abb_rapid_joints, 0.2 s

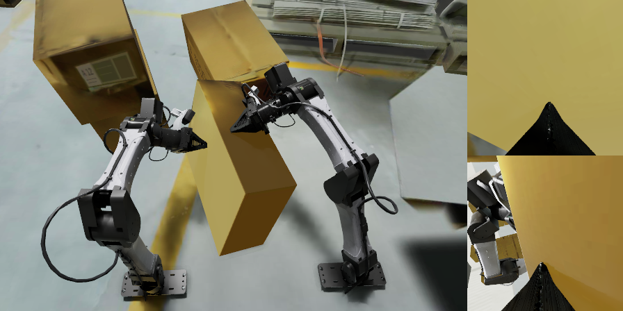R joints 27 126 141 -74 -60 41, 358 41 327, -17 89 -42, -4 -43 -90, 0. L joints -5 98 88 -57 55 1, 363 139 248, 15 -83 -54, -40 -55 74, 0. Camera -140 49 940, 55 0 -83, -4 -100 -2
T_ROB_R: MoveAbsJ [27.1,126.1,141.0,-73.9,-60.4,41.3], vmax, fine, tool0;
T_ROB_R: g_MoveTo 0.0;
T_ROB_L: MoveAbsJ [-5.2,98.0,88.4,-56.6,54.7,1.2], vmax, fine, tool0;
T_ROB_L: g_MoveTo 0.0;

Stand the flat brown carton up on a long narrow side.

T_ROB_R: MoveAbsJ [34.7,126.3,141.0,-66.2,-49.4,49.3], vmax, fine, tool0;
T_ROB_R: g_MoveTo 0.2;
T_ROB_L: MoveAbsJ [-0.8,96.8,86.4,-63.7,57.2,0.3], vmax, fine, tool0;
